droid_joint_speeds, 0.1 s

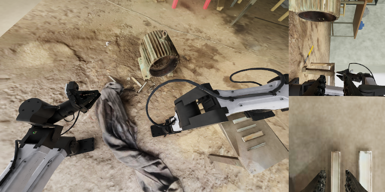R joints -93 76 83 -68 -3 -6, -7 -572 258, 2 -48 -87, -100 -5 0, 25. L joints -14 31 14 16 51 -90, 185 80 246, 41 -91 -1, 1 0 100, 23. Camera -43 -46 651, 41 -18 -90, -20 -97 10

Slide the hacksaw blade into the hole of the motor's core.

[0.45, 0.31, 0.48, -0.14, 0.08, 0.14, 0.51, 0.00, 0.00, 0.00, 0.00, 0.00, 0.00, 0.76]
